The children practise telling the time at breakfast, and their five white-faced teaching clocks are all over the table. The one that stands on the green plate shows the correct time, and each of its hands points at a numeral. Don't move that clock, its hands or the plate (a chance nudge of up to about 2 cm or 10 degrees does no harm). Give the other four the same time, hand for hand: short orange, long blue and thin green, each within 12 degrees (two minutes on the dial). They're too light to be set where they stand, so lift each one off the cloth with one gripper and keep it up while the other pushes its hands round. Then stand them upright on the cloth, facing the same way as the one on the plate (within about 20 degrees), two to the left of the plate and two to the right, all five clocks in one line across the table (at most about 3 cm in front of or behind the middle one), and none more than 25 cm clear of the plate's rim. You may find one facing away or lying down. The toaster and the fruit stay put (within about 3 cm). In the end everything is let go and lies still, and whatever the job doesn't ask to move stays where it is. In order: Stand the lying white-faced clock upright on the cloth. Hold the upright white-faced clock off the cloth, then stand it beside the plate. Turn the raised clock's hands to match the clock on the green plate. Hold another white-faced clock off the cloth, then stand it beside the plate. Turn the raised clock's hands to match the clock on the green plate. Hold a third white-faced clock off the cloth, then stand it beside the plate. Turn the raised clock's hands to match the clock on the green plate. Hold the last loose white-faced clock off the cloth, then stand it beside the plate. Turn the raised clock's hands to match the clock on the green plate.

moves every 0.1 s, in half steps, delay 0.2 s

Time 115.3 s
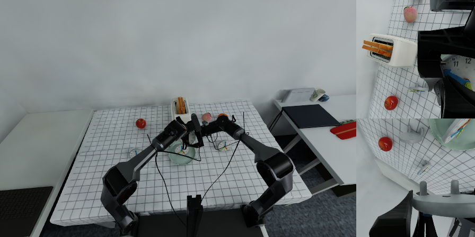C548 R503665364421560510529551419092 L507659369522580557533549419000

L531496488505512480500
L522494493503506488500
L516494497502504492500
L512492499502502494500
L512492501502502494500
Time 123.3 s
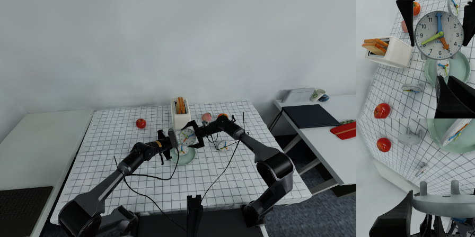C548 R505667363424564509535552422092 L488663356545567559533549419021

R595594521552442423490 L460590640450482531540
R601572528552438421490 L448610643446478535539
R602556534548434421490 L427626626448474537523
R604546536544432420490 L418630610450472535508
R594566537536434426490 L426606574460476528500
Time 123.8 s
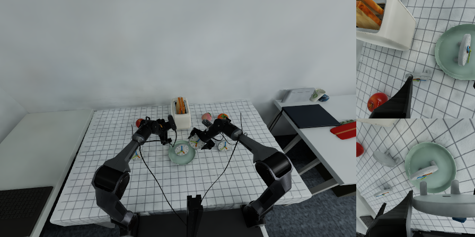C548 R521683366457589515580545462092 L479678381526588541535531412094

R586590539530436430490 L441580547471482520500
R560614531515452447490 L465542518483490513500
R537626526502468462490 L484516505492496508500
R515612517495482478490 L492504500
R505594510493490486490 L496502498
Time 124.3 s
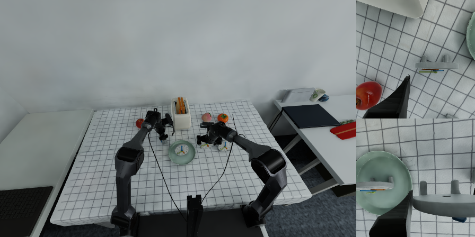C548 R538698372491597523600508505092 L467696394507597523544518412098

R502566504494494492490 L496504498
R502548502496496494490 L496506498
R502530500 L496504498
R502522500
R504516500
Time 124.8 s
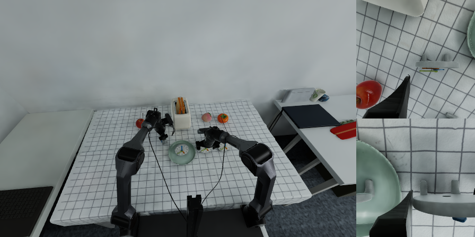C548 R539712374497598518600501509092 L467697394506597522544517412098

R504514500
R504512500
R504512500
R502510500
R502506500
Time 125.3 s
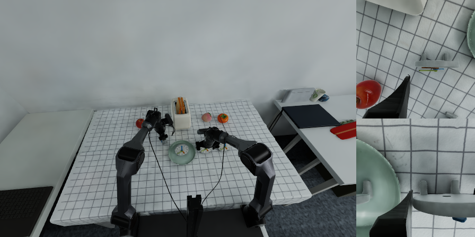C548 R539713374498598518600500510092 L467697393506598521544517412098

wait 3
R500506498
R500510498
R500500500
hold
hold
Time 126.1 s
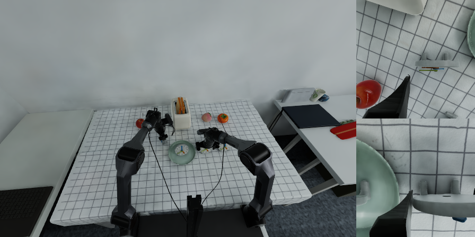C548 R539714374498598519599500511092 L467697393506598521544517412098

hold
R500502498500500500514 L502508502
R500500500500500500509 L502516506498502500500
R500498498500500500507 L503534512
L505548516496504500500
R500484496502500502500 L507556518496504500500
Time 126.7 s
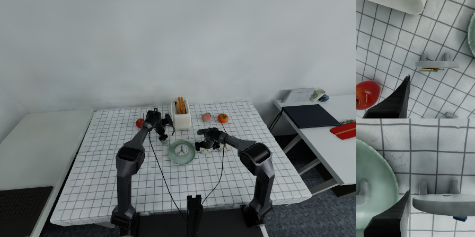C548 R539714374498598519599500511099 L467698394505598520544516412098

R500472494504500502500 L507558518496504502500
R501442490508500504500 L505552516496502500500
R501416486514500507500 L505548514496500500500
R501406480514498509500 L505540512
R503408476512498507500 L505534510498500500500
